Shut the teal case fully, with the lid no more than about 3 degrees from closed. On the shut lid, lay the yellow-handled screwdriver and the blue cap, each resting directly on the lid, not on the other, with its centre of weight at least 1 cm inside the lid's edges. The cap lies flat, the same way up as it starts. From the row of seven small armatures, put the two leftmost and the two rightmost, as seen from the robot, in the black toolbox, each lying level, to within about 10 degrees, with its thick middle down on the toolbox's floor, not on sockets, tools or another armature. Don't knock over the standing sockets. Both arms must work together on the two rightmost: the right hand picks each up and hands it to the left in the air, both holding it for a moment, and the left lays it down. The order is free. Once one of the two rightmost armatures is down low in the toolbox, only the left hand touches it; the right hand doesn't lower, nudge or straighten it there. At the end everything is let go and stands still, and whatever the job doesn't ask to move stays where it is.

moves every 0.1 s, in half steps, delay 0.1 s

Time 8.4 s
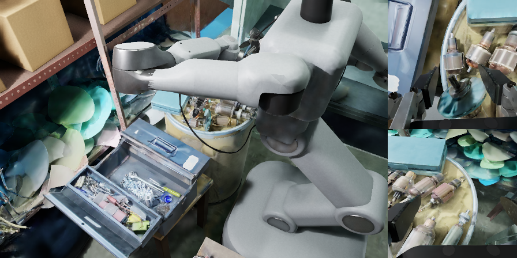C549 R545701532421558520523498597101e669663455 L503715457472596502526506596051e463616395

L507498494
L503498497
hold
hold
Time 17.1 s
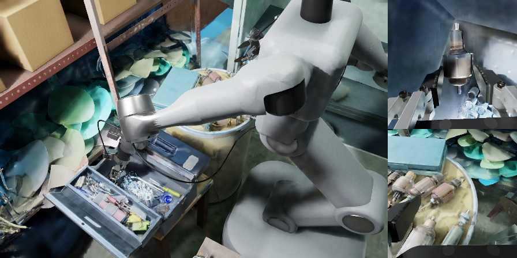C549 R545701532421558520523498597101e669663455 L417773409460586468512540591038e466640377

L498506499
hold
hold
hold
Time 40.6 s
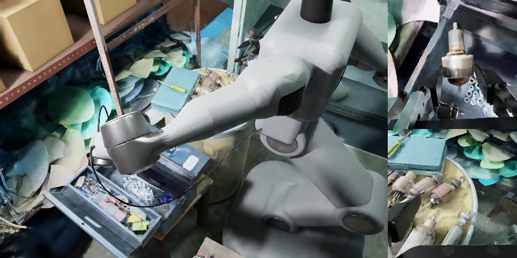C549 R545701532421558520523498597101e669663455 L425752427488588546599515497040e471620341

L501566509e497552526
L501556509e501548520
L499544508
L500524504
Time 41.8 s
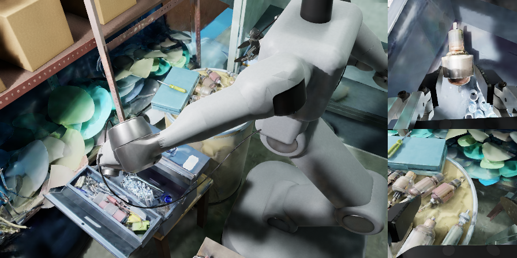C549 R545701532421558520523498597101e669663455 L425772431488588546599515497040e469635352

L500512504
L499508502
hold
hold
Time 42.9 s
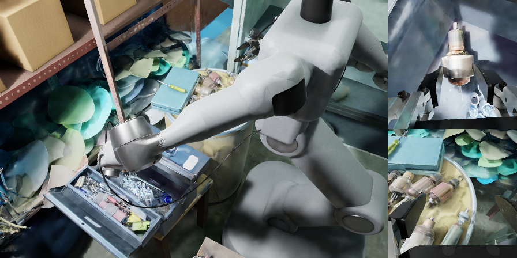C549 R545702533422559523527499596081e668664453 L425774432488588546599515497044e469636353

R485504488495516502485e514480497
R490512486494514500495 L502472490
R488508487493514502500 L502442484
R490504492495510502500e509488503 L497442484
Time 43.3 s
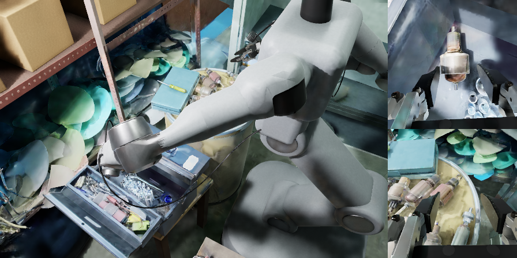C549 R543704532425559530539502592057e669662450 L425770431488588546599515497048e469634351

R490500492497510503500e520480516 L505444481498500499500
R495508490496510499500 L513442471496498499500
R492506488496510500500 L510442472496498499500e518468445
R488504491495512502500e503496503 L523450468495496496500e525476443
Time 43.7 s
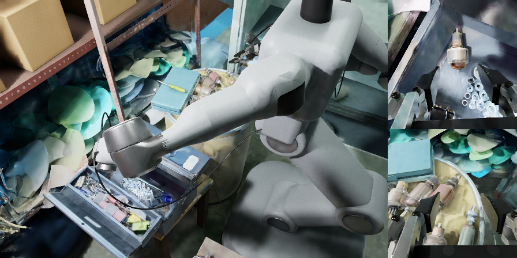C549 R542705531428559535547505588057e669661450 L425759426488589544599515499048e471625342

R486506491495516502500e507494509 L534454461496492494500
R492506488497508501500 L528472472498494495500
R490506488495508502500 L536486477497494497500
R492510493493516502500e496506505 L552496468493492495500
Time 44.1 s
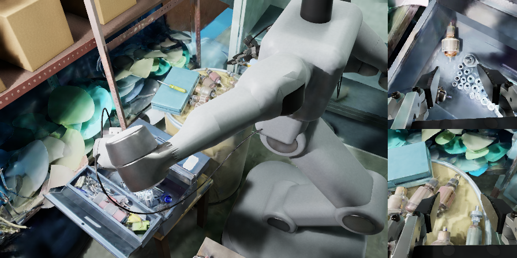C549 R540706530430560540555508583057e669661450 L430751419488590541599512503048e476621332

R485508490490516503500e497510514 L563500462494492493500
R484510486491512501500 L564500464495492492500
R486508491491514501500 L563500463494490493500
R484508492489516502500e483524506 L562498465494490493500e532500461
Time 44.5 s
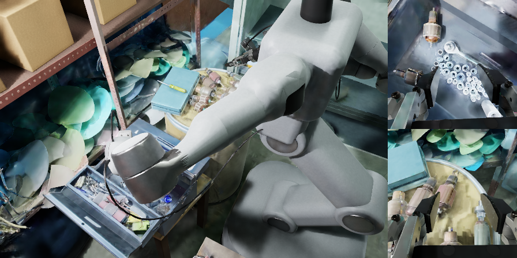C549 R539709529436562544564513576057e667664449 L441751411489593536599508510048e480619325

R483508494488516504500e488522521 L566500465494492493500e534502461
R484510492489512502500 L564502464494492493500
R486512493487512501500 L566502465494490493500
R485512494485512501500e478528513 L564502464494490493500
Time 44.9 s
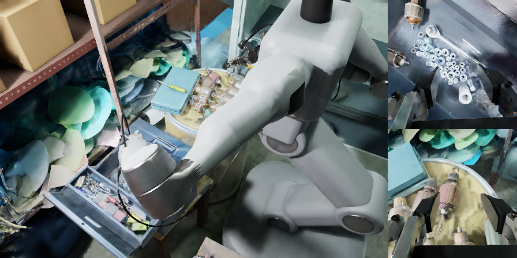C549 R536711528440566546572520567057e663669449 L453751404490594531598505517048e486619318

R486514497485512501500e484526526 L569512464493492491500
R486514497487510501500 L564520464493492491500
R488514498487508501500 L557528468494492493500
R490512498489508502500e487518523 L546532472495494496500
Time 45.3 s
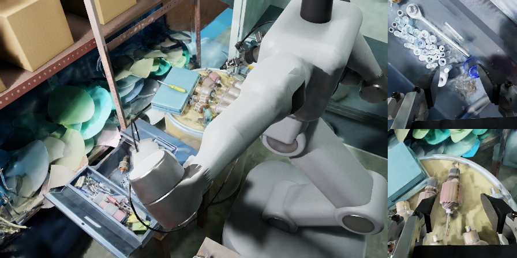C549 R534714527443570543577527558057e658674451 L464753398492596527597501524048e490618315

R492508504491508501500e499510536 L540530479496496494500
R494506498 L525518486
R494502500496502500500 L516516491
R496506499e510500538 L514518490498498499500
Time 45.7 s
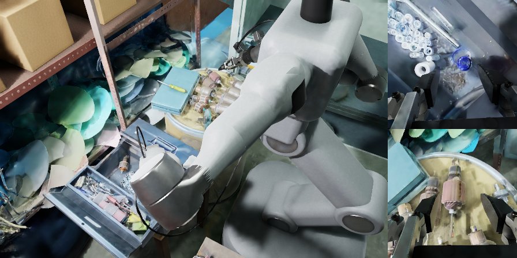C549 R533715527445572542579530553057e656677454 L470757395494597525597499526048e491619314

R497504503496502500500e517494551 L518520487
R499508497496502499500 L514518490
R498504499 L512516490498498499500
R496504499496502500500e514492543 L512514492
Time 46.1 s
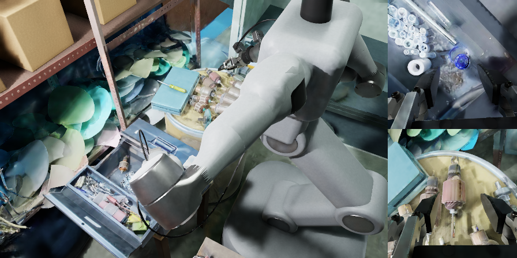C549 R532716527446574540580532550057e658677461 L472760394494597524596499527048e490620315

R498504499e520488561 L512512492497498497500
R497504501 L512512492
R497506497498500499500 L509512493
R499504497e508492531 L507508494
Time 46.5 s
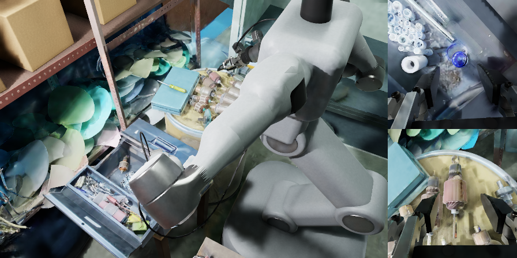C549 R532716527446574540581533549057e660675467 L473762393494597524596499529048e489621316

Re510492529 L505504493
L504502495
L504502495
L504502495
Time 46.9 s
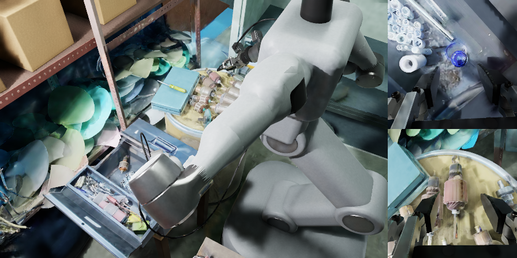C549 R531717527446574539581533548057e661675471 L473763393494597523596499529048e489621316

L504502495
L504502495
L503502497
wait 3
R492516504 L505520504497492501491
R483534505 L507540511496484500491
R488524504e501496543 L508528512498490499494
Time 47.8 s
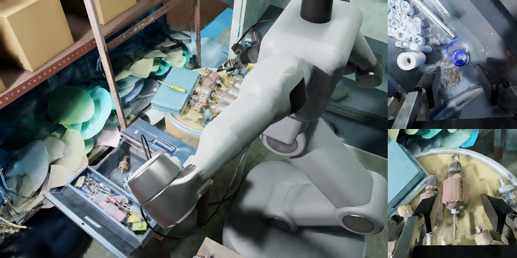C549 R531719527446575539581533548057e661675472 L474766393493597521594499533043e488623317

R489520502e505492551 L499524508499494502500
R486522503 L495528507499494502500
R487526501 L501530509
R491514501 L497518503
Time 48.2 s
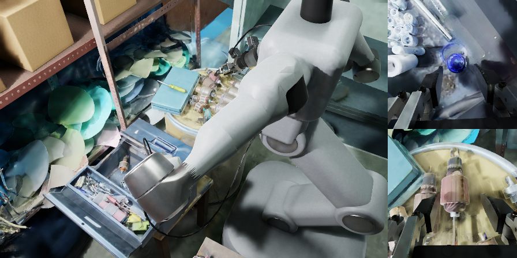C549 R528724527446575539581533548057e660675479 L475771395492598520593500537040e485627321

R493510502e499498525 L495514502
R490510503e498498527 L496514505
R492512504 L498514506
R491510501 L497512503
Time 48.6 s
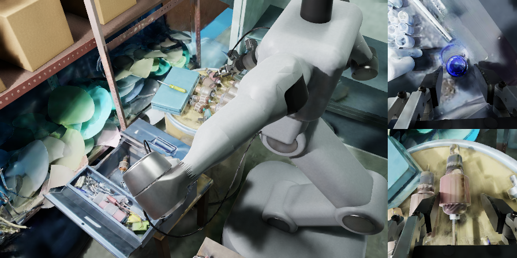C549 R527727528446575539581533548057e660675482 L475775395492598520593500537040e484629324

R493508502 L497512503
R493508502 L496512505
R492510504 L496512505
R495506502 L497508503
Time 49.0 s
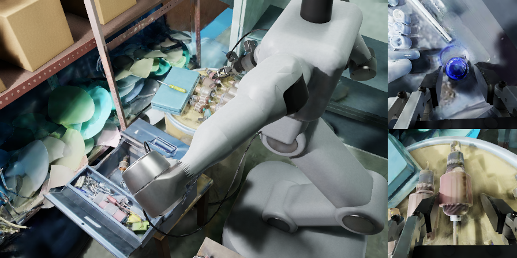C549 R526729528446575539581533548057e659676482 L474777396492598520593500537040e483631325

Re498498510 L497504501
Re501498509
hold
hold
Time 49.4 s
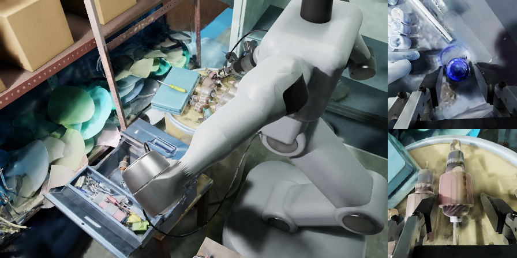C549 R526729528446575539581533548057e658676483 L474778396492598520593500537040e483632326

hold
R496498500500500500460 L497498501500498500460
R494498500500500500460 L499498502500498500460
R498500499500500500460 L500500500500500500472
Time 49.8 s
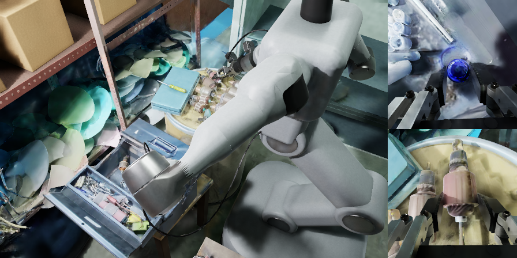C549 R525729528446574539581534549046e658676483 L474778396492598520592500538029e483632326

R498500499500500500460 L502500501500500500472
R496476505500500500460 L505462493500500500472
R492454510501500503460 L507422486
R488424515510504508490 L505402487
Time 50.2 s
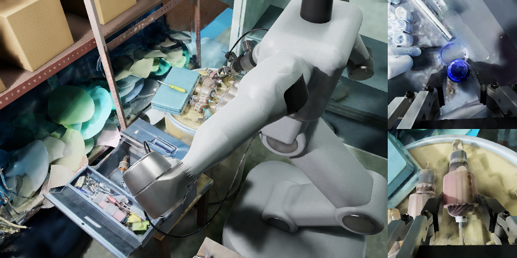C549 R525728528447576538581533548045e657677484 L475773394492598519592500539029e485629323

R488408515517506513490 L507402492
R488438504511504510490 L503440499
R493478495 L498478506
R496494499 L499496504
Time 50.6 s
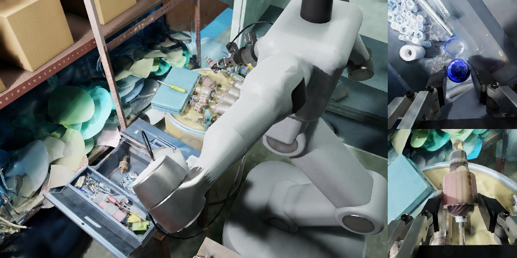C549 R524716530445570545581533548045e657677483 L476759392492598520592500539029e491620314

R497492503
R497492503
R497492503
R497492503
R497492503
R497492503
R497492503
R497492501
R497494501
R499496502
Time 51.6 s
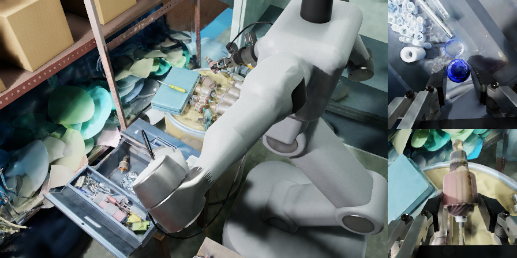C549 R524716530445570546581533548045e657677483 L475759392491598520592500538029e492620314

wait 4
R494496493497498503490 L498470506
R489494490496498505490 L494440511
R490492488496498505490 L488426521
R493496491 L492454516
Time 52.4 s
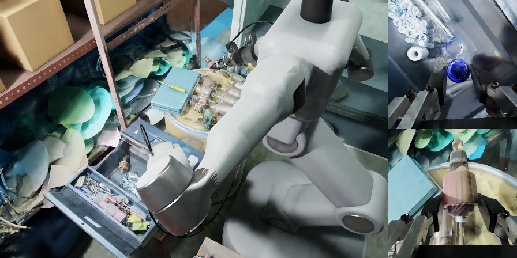C549 R523715529443569544580535548045e657677483 L475753392492598519592500538029e494618311

R491496490497498503490 L494456517
R490494488496498505490 L497442518
R486492486495498507490 L491428529
R488492487493498506490 L494432538
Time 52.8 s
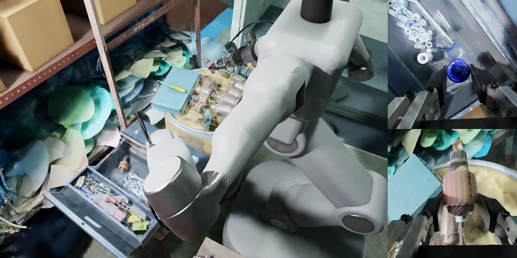C549 R521714527440568541578540548045e657677482 L474740396492598520592500538029e497614309

R488494487494498504490 L495438543
R488492487496498505490 L495442547
R483492483495496509490 L496450552
R480492478492496510490 L501456556
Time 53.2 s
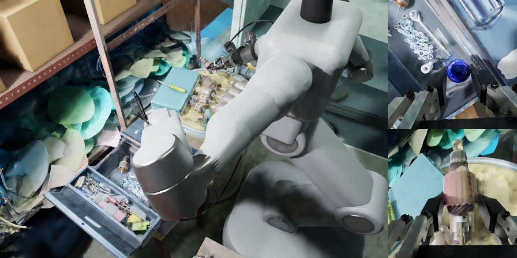C549 R518712524436567538576545548045e657677481 L473728405492598520592500539029e491605314

R484494479491498507490 L504462559e451458558
R484492481493498508490 L502466563e448454566
R480486480493496508490 L499470559
R480488478493496508490 L501472560
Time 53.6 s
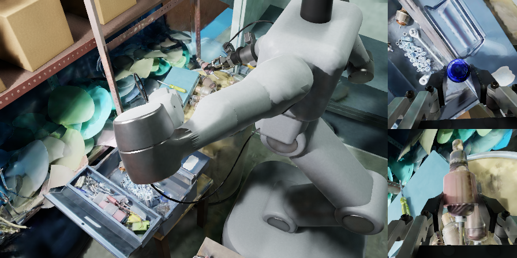C549 R515711521432565534572551547045e657678480 L474722415492598520592500539029e483598323

R480488480493496508490 L497476565
R480490480492496510490 L497480565e460454585
R480488480492496510490 L497484565e463448593
R484494481493498508490 L490484562
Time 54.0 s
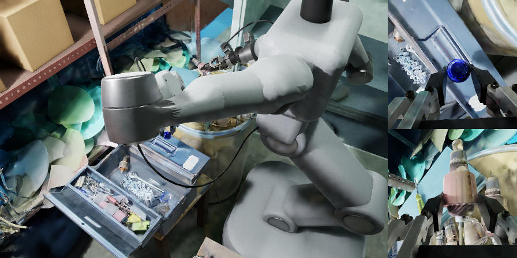C549 R511708516427562528567558546045e656678480 L475716428492598521592499539029e475592338

R482494480493496508490 L492488563
R480494478491496507490 L492488567e481466585
R480494478493496508490 L495490566e486462589
R480492478493496508490 L488486566
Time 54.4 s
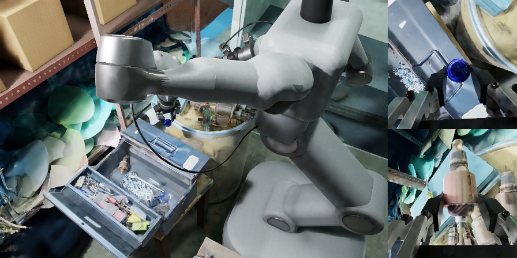C549 R507706512422559523562565544045e655679479 L475713443492598520592499538029e469584356

R482494479491496507490 L490486567
R480492478493496508490 L493488570
R480494478493496508490e490508486 L497490567e501476579
R479494477491496507490e490508486 L494490568e506472581
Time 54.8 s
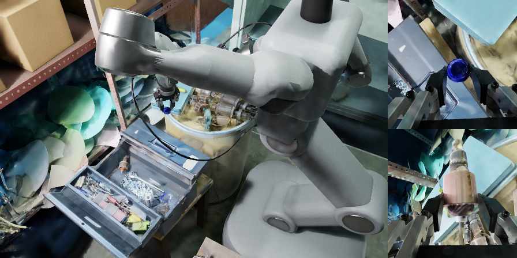C549 R503704508419555518557571542045e654680478 L474710457492598520592500538029e468581371

R480492478491496507490 L488488566
R480490478492496510490 L489488569
R481494476492496510490 L496500569
R480496478491496507490 L498512568e507504573
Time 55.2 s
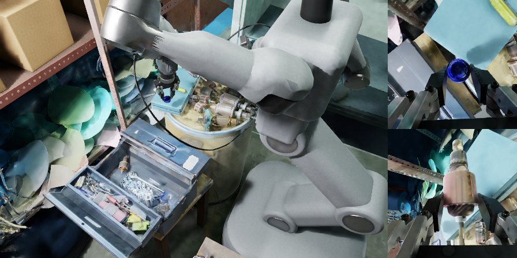C549 R500701504415551513551576539045e653681476 L473708471491598520592500538029e469577385

R488498485494498504490 L501512539e509498550
R488496487496498505490 L500518530
R487496482494498504490 L500526530
R487496482494498504490 L505528532
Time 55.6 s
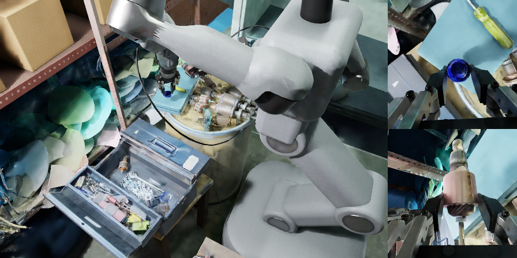C549 R497700502413548510548579538045e652682475 L473710478491597520592500538029e470578394

R491498490e500498513 L503516520
R493500491497498503490e501498515 L502516511
R493498489 L500520511
R493498489497498503490 L504522508
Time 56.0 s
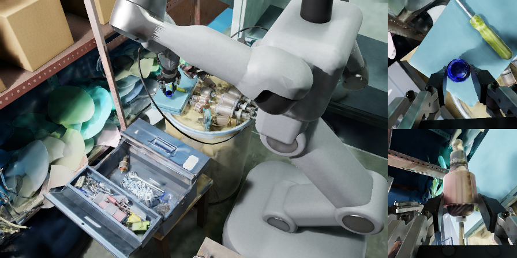C549 R496700500412546508546581536045e652682476 L474714483491598520592500538029e470581399

R493498491 L502518507
R495500492 L500516504
R495500492497498501490 L499516504e493522502
R494498493 L499516504e492524499
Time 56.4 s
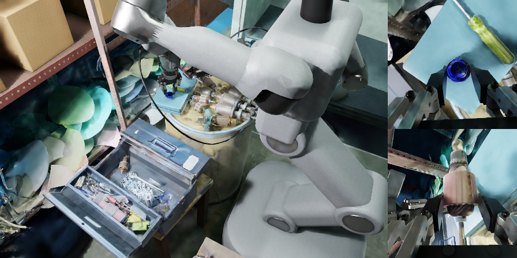C549 R495699499411545507545582535045e651682476 L474717485491598520592500538029e469584401

R494498493497498503490 L502514505
R496500494 L500510504
R500504496 L501506503
R499504497 L501504503
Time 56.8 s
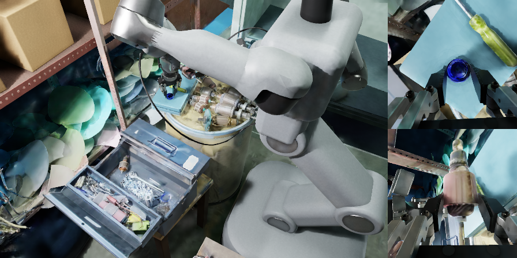C549 R494699498410544506543583535045e651683476 L474719485491598520592500538029e468587401

R499502497e501498509
hold
R500502496
R498500495
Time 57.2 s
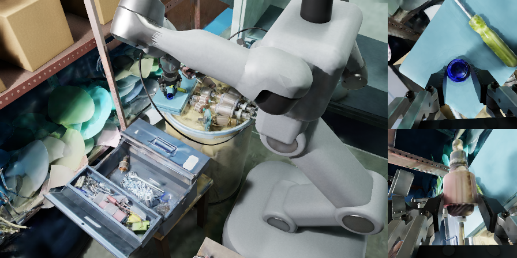C549 R494699499410544506543583535045e652682477 L474719485491598520592500538029e468587402

R498500495
R500500496
R500500496
R500500496
R500500496
R500500496
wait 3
L500500500500500500529
L500500500500500500529
L500500500500500500524
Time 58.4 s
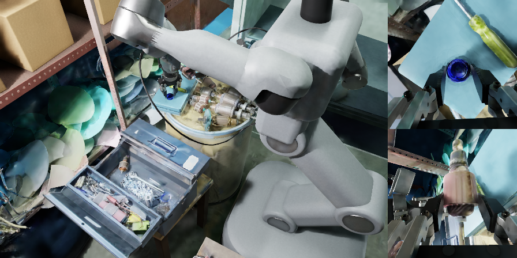C549 R494699498410544506543583534045e652682477 L474720485491598520592500538041e468587402

L500500500500500500508
hold
hold
hold
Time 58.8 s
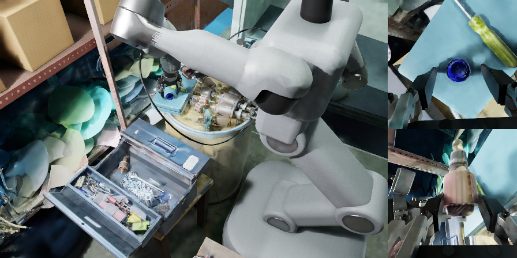C549 R494699498410544506543584534045e652682477 L474720485491598520592500538057e468587402

hold
L501462496
L503426492
L508408503507494492500
L517414506511486481500
L519434507513484475500e494490436
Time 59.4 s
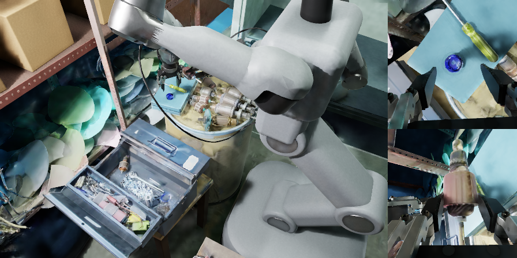C549 R494699498410544506543584534045e652682477 L476707485496597522591494542057e469580395

L519448513516482474500e492502442
L523460513517482472500
L523466513514482473500
L525464518514482473500
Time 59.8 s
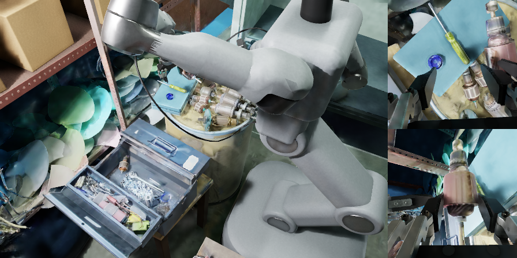C549 R494699498410544506543584534045e652682477 L481697487511594533581472551057e468580384

L529462526514482473500
L523472524509488482500
L516484519505496493500
L511490517e496514500
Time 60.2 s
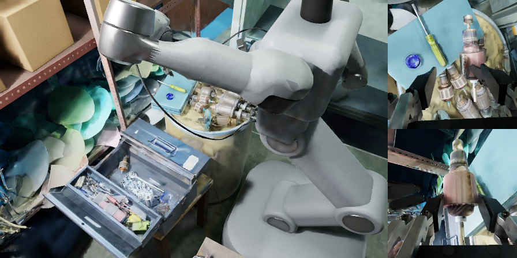C549 R494699498410544506543584534045e652682477 L485691491520589542571457557057e467581380

L510492512501500496500e494518498
L511494510
L505494510501498498500
L505494510
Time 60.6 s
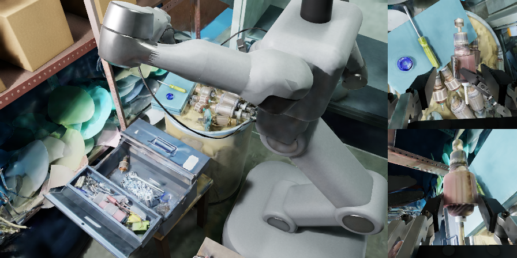C549 R494699498410544506543584534045e652682477 L487689495522588543569455556057e466584380

L507494509503498499500e495514496
L504494508e494518493
L506498502
hold
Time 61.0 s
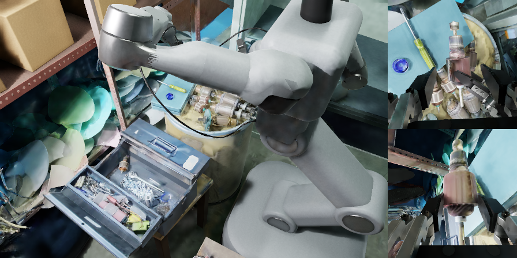C549 R494699498410544506543584534045e652682477 L488688496522587544568454557057e466585380

hold
hold
L509520505
L517536511500498500500
L524542511
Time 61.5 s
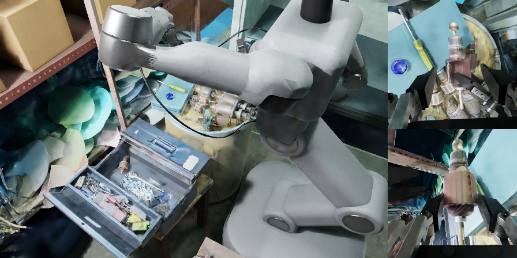C549 R494699498410544506543584534045e652682477 L488689497521587544568454557057e466586381

L513524505e490538503
L509518505e490544498
L506516513
L507520511
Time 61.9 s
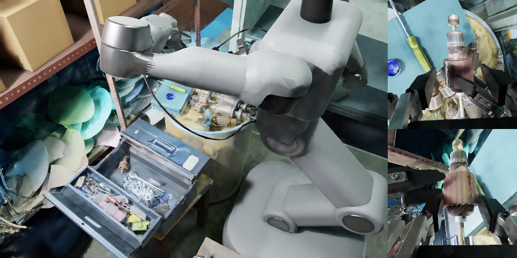C549 R494699498410544506543584534045e652682477 L492696499521587544568454557057e464593383

L505516510
L504512508e495530502
L502512505e494534498
L504510506
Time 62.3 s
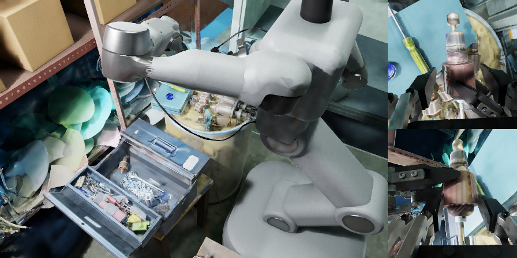C549 R494699498410544506543584534045e652682477 L492698500521587544568455557057e463597384

L504510506
L502508507
L500506504e498520499
Le497516497
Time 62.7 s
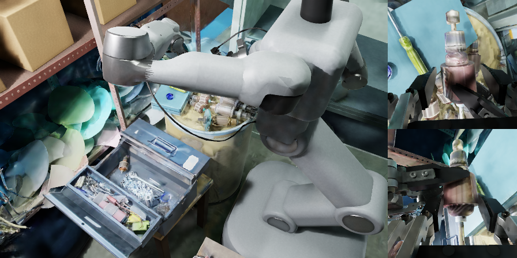C549 R494699498410544506543584534045e652682477 L493701501522587544568454557057e463600385

hold
hold
hold
L500498500500500500460
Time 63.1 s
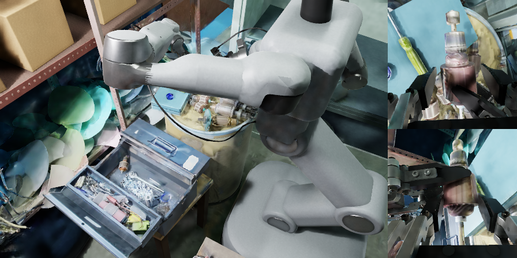C549 R494699498410544506543584534045e652682477 L493701502522587544568454557057e462602385

L500498500500500500460
L500498500500500500460
L500498500501500498460
L500498500501500498460
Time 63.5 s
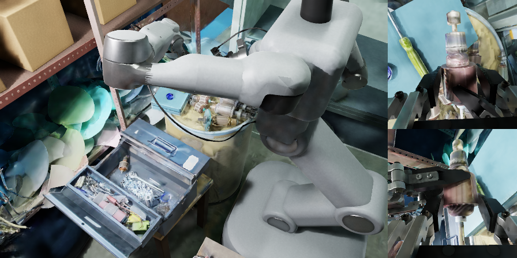C549 R494699498410544506543584534045e652682477 L493701502522587544568454557044e462602385

L500498500500500500460
L501500503
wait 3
R500502500500500500514
R500500500500500500511
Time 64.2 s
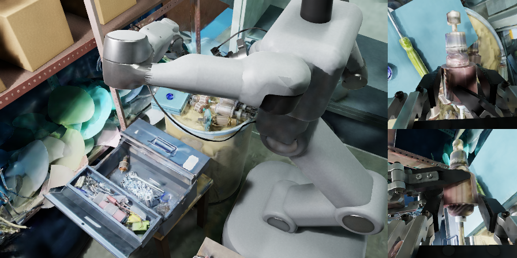C549 R494699498410544506543584534045e652682477 L493701502522587544568454557044e462602385

R500500500500500500509
R500504500
R500506500
R501506503
